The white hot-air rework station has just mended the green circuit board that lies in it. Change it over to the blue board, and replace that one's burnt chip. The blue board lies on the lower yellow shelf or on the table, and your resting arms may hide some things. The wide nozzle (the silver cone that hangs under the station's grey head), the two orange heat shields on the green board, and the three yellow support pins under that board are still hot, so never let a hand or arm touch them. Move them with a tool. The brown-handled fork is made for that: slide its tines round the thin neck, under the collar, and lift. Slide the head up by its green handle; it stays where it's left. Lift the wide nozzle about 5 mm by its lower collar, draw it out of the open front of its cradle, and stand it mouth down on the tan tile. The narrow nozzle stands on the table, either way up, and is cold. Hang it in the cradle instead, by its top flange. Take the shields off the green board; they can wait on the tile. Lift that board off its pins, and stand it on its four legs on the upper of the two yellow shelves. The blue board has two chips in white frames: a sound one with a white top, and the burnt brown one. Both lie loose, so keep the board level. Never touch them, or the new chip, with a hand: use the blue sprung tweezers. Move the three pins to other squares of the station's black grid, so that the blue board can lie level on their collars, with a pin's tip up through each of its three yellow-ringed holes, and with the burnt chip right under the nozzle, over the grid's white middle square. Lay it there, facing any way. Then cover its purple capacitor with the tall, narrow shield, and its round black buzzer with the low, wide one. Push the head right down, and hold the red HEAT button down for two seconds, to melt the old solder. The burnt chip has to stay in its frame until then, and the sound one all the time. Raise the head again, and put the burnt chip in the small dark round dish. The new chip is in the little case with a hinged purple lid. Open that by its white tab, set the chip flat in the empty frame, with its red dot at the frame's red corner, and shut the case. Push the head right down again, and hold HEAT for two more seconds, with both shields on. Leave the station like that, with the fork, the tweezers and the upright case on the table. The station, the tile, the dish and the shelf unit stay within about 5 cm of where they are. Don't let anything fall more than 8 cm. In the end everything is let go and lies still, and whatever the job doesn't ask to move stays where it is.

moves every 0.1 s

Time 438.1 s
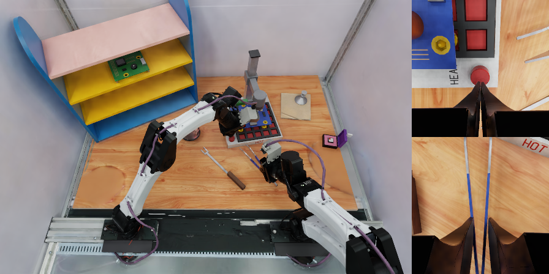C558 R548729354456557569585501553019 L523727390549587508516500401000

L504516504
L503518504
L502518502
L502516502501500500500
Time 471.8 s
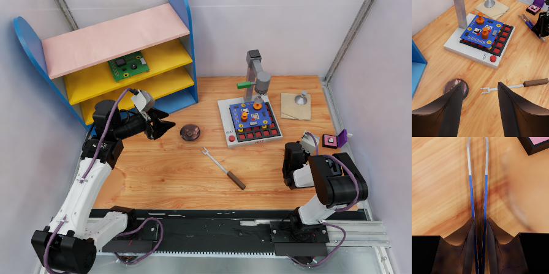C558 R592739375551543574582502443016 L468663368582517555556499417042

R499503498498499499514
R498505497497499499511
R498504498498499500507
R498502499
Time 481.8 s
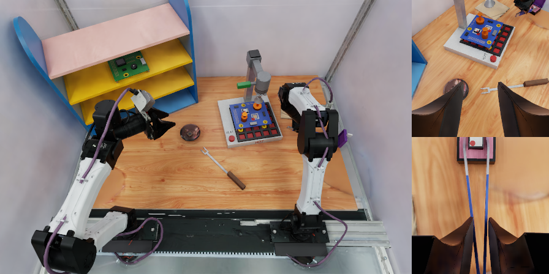C558 R602727393573567486480501402019 L468663368582517555556499417042

hold
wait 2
R500500500499500500490
R500500500499500500490
R500500500499500500492
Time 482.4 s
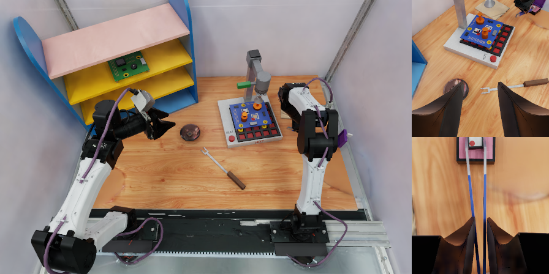C558 R602728393573567486480501402016 L468663368582517555556499417042

R500499500499500500494
R500499500499500500494
R500499500499500500494
R500486502504500500504
R500472503508500500500
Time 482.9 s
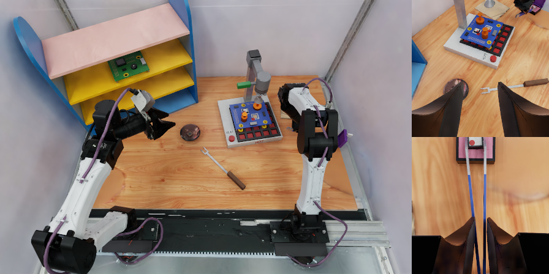C558 R602728393573567486480500402016 L468663368582517555556499417042

R500472503508500500500
R500473503508500500500
R500474503507500500500
R500477503506500500500
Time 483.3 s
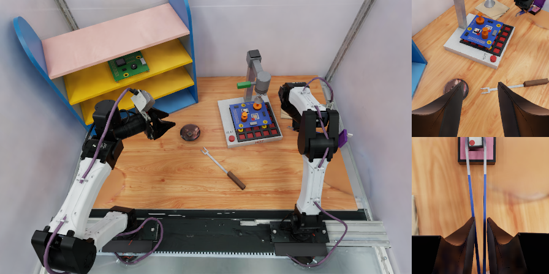C558 R602726393573567486480502402016 L468663368582517555556499417042

R500479502506500500500
R500479503506500500500
R500480504506500500500
R500485503505500500500
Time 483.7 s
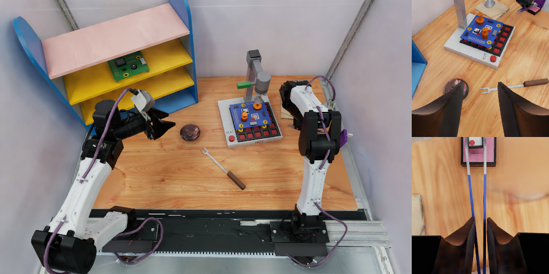C558 R602723393573567489480505402016 L468663368582517555556499417042

R500493502
hold
R500504500
R500504500
R500504500
R500504500
R500504500
R500504500
R500504500
R500504500
R500504500
R490498504498498500500
R481492507497496500500
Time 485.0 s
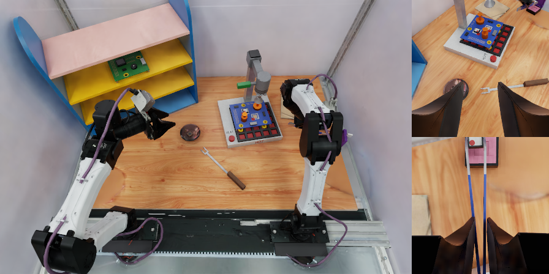C558 R602720394573567491480508402016 L468663368582517555556499417042

R483479511498487498500
R487468511498478497500
R499462507498470496500
R511453507501467496500
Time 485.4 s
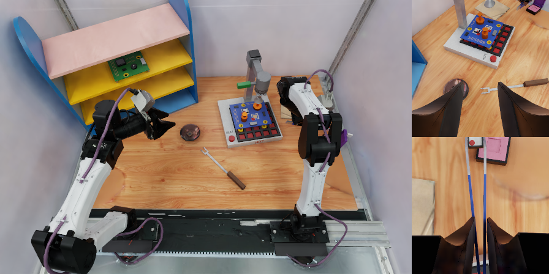C558 R599716396574567498495503400016 L468663368582517555556499417042

R512450508504464497500
R509452512505462497500
R501462511504458497500
R490470512503454498500
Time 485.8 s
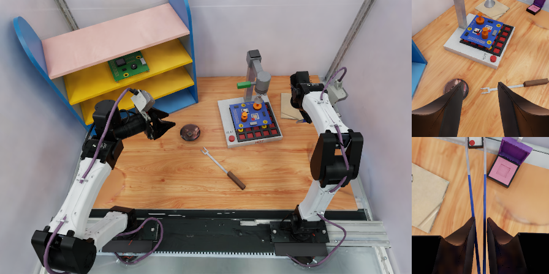C558 R602702394572564527532504405016 L468663368582517555556499417042

R470477511503449499500
R455479512505446499500
R440488508507445499500
R428495505508444500500
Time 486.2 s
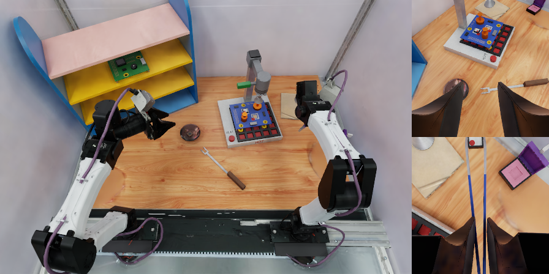C558 R594699390555564553569501428016 L468663368582517555556499417042

R417502502508443500500
R412504501508443501500
R412505500508445501500
R413505498508447502500
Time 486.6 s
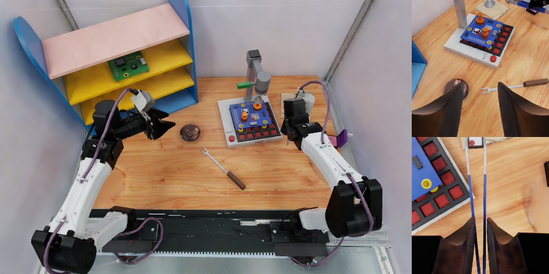C558 R573704384524565572595499469016 L468663368582517555556499417042

R423503499508453503500
R432502500507459504500
R448506511505470504500
R458512520502478504500
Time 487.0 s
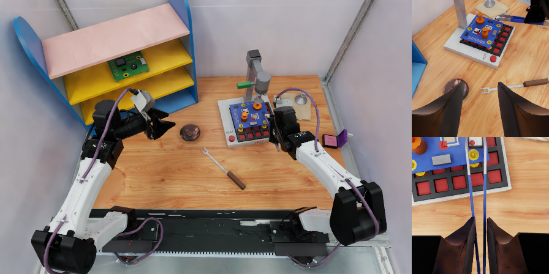C558 R559709382500566575600498501016 L468663368582517555556499417042

R469511520501486504500
R475508517501490504500
R478494514505492506500
R479486513507493507490
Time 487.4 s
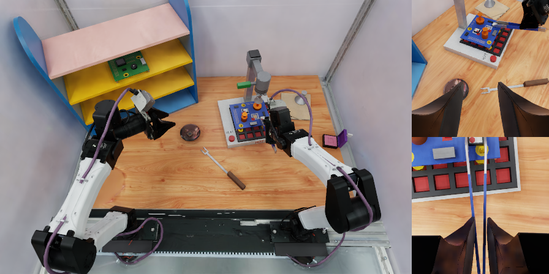C558 R557715383499570571600496506016 L468663368582517555556499417042

R479486513507493507490
R479485513507493507504
R479485513507493507500
R482486512507494506500
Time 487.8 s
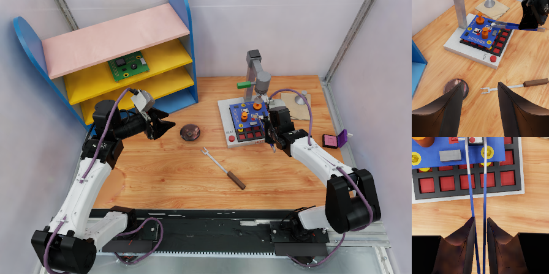C558 R555714384495569572600499508016 L468663368582517555556499417042

R486488511506495505500
R491490509505497503500
R496493506503499501500
R499497503
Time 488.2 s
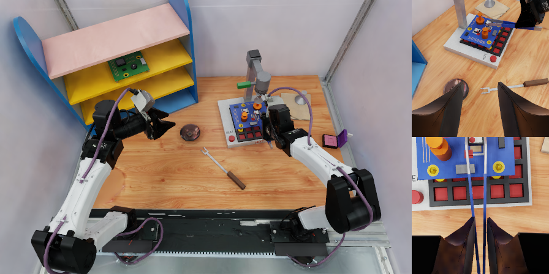C558 R552711387490565576599502512016 L468663368582517555556499417042

hold
R502503498
R502503498
R502502498
R502502498
R502502498
R502502498
R502502498
R501502498
R502506499498501498500
R502509500497501497500
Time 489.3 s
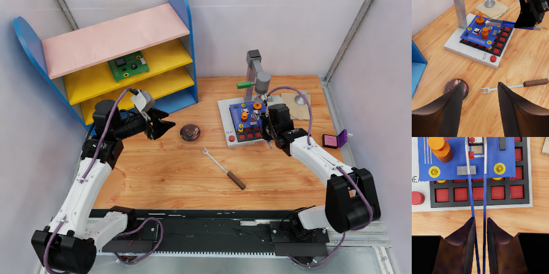C558 R552711387490565575599502512016 L468663368582517555556499417042

R501511500497501497500
R501510500497501497500
R501505500
R502501501
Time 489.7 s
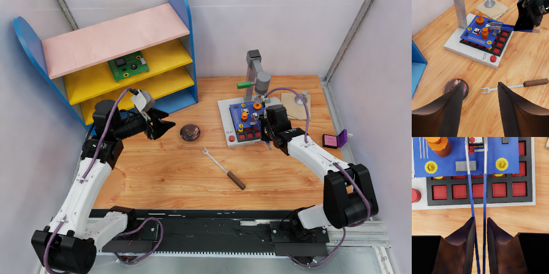C558 R551714387491567573599500512016 L468663368582517555556499417042

R502500501
R503500501
R502500501
R502499501
hold
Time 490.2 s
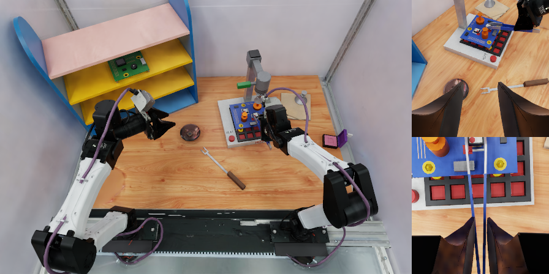C558 R552714387492567573599499511016 L468663368582517555556499417042

hold
hold
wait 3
R499500500499500500500
R498500500498499499500
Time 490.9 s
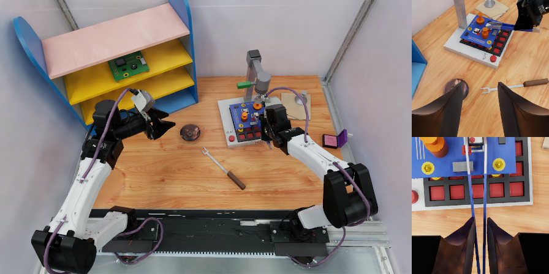C558 R552714387492568573599499511016 L468663368582517555556499417042

hold
hold
hold
hold
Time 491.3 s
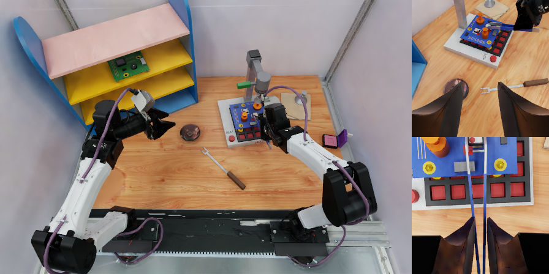C558 R552714387492568573599499512016 L468663368582517555556499417042

hold
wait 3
R500502500499500500500
R500504500
R500504500
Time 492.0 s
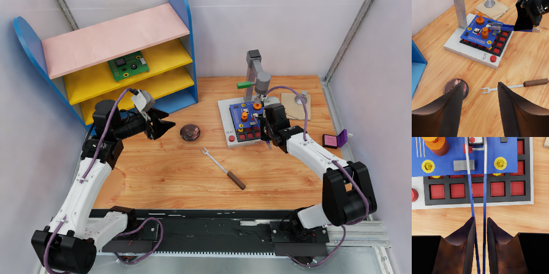C558 R552715387493569572599498512016 L468663368582517555556499417042

R500503501
hold
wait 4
R500500501500500500509
hold
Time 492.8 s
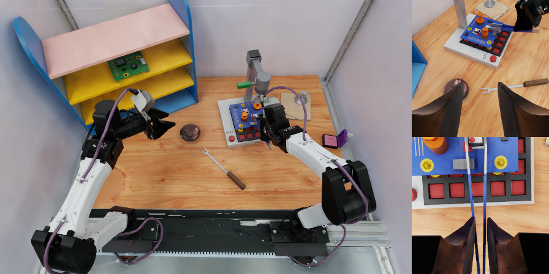C558 R552715387493570571599498512016 L468663368582517555556499417042

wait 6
R501490500503500501500
R501480500506500502500
R501481500505500502500
R500482500505500502500
R500485500504500502500
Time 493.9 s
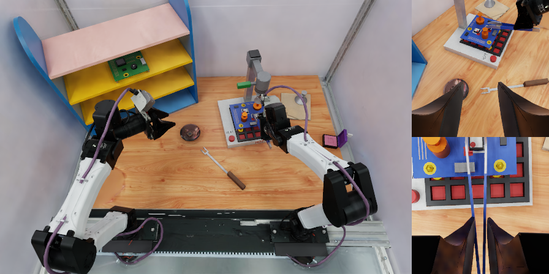C558 R552713387492568573599498512016 L468663368582517555556499417042

R501489499503500501500
R501490499
R501490499
R501491499
R501494499
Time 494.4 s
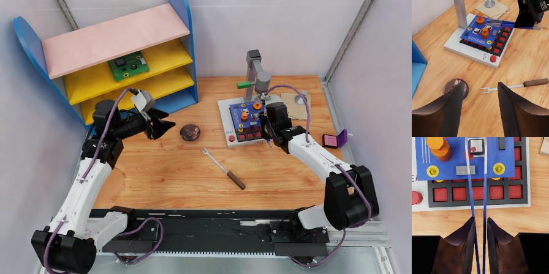C558 R552711387492566575599499512016 L468663368582517555556499417042

hold
R500502499
R500503499
R500503499
R500503499
R500503499
R500503499
R500503499
R500503499
R500502500
R503498490498500499500
R505493481496501498500
